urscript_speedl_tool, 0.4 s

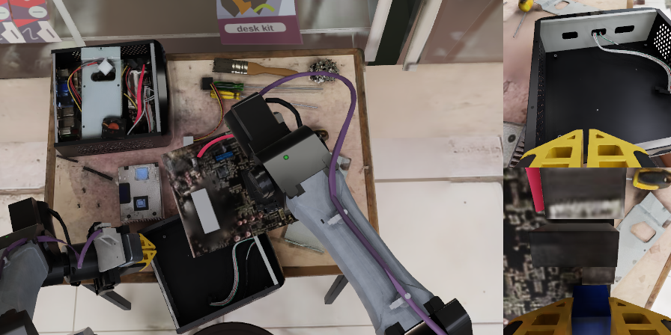R 45 890 222, 3 99 15, 94 -8 32, 17. L -166 985 138, 86 47 21, 25 -2 -97, 0. Camera 1052, 0 96 27, 100 0 0

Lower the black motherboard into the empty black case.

speedl(in_tool([-0.088, -0.055, -0.024, -0.15, 0.09, -0.20]), a=5) # right
rq_move(255) # right
speedl(in_tool([-0.019, 0.004, 0.004, -0.01, -0.06, -0.01]), a=5) # left
rq_move(255) # left
